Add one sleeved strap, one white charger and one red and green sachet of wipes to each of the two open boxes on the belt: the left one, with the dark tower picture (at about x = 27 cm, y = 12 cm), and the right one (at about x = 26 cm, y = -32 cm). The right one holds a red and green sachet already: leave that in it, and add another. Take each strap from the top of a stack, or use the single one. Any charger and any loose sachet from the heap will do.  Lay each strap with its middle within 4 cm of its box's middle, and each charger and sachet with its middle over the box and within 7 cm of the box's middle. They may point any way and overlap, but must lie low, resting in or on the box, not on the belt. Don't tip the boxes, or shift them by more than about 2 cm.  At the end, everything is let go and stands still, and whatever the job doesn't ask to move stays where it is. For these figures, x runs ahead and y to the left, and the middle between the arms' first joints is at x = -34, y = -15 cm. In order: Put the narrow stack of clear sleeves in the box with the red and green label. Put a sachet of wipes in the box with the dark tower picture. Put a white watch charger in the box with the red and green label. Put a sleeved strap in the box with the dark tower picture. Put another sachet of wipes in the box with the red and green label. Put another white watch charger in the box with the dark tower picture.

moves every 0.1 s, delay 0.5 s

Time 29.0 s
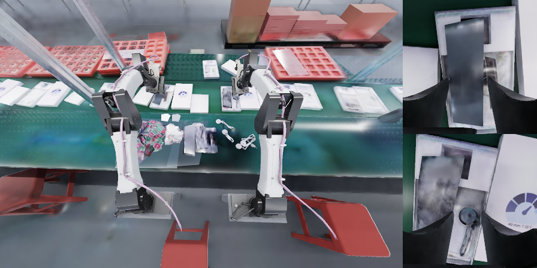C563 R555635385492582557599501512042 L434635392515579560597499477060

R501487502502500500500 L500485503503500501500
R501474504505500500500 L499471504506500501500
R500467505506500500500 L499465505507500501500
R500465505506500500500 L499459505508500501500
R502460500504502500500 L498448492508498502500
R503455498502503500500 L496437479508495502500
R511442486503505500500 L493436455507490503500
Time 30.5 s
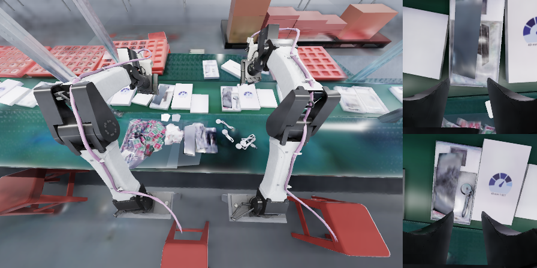C563 R560604374495579561600501508042 L432617370504575566600503490057

R541496438497513500500 L486492417504474505500
R538499441497511500500 L487496419503477504500
R536503443497509500500 L488499421503479504500
R529506451496506500500 L490508441503484503500
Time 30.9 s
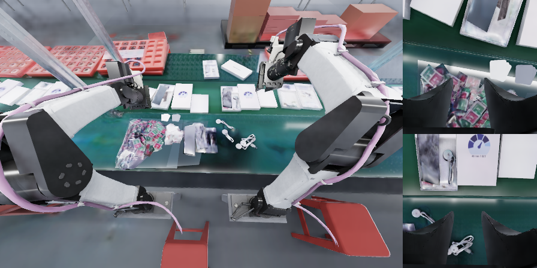C563 R574596348503582558600501493042 L427613339483575564598506519046

R523508459496503501500 L491517458503488503500
R513509474497500501500 L494523476500492502500
R508509483497498502500 L495522486499495502500
R502509492497497502500 L496512494501497502500
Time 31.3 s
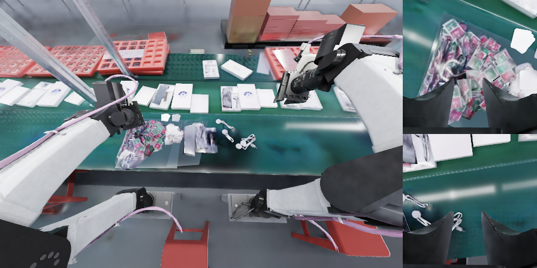C563 R585592329511582557598501479042 L423611316468573560592509539044

R501509497497498502500 L497508494
R499509499497498502500 L497506494
R499509499497499502500 L497504494
R499508499497499502500 L497504495
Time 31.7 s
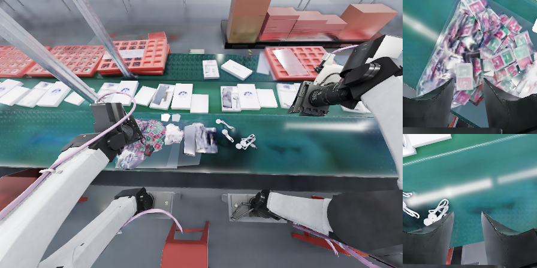C563 R593591316516582555596499472042 L422616303461571558587509548044

R499508499497499502500 L498504494
R500507500498499502500 L498502496
R501507501 L498500498
R501507501
